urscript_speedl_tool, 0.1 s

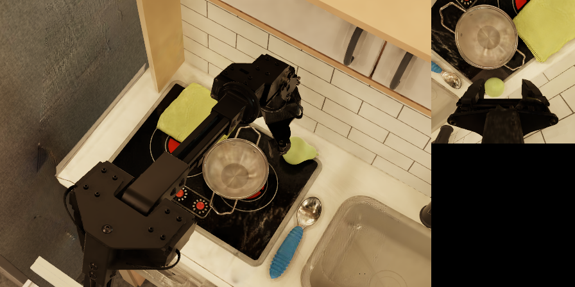R 77 757 384, 10 99 5, -27 -3 96, 56. Camera 838, 0 90 43, 100 0 0

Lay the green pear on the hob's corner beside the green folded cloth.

speedl(in_tool([-0.016, -0.009, -0.002, 0.01, -0.03, 0.12]), a=5)
rq_move(0)
